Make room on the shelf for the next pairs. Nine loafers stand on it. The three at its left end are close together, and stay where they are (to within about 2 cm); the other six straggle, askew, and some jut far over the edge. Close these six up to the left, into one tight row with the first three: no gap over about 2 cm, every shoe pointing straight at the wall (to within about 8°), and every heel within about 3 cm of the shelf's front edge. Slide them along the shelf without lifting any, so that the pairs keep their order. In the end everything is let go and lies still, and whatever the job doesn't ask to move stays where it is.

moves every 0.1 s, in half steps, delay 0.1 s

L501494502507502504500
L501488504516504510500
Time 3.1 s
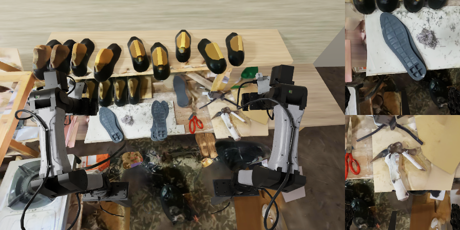C559 R582663363500588548600498504094 L409666357501589545600498500094

L502472509531506508500
L505450512545508503500
L506434518555510501500
L508430525560512500500
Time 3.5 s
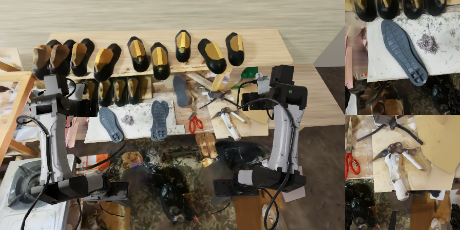C559 R582663363500588548600498504094 L409665357500584554600500499094

L511432530560512498500
L514430534560514498500
L515424539563512497500
L515420539563512495500
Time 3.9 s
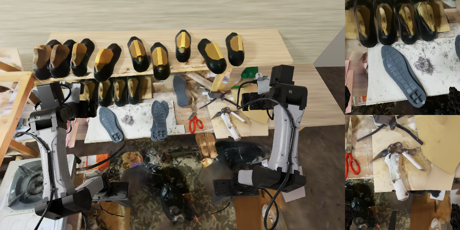C559 R582663363500588548600498504094 L410660360503570572600500496094

L515418541564512493500
L515416541565512493500
L522414546565514493500
L528412552567516494500
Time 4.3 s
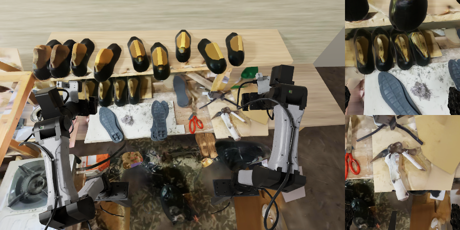C559 R582663363500588548600498504094 L411655365507551586600499492094

L526430587561512494500
L521450614553506494500
L521458608540504495500
L509462589532500497500
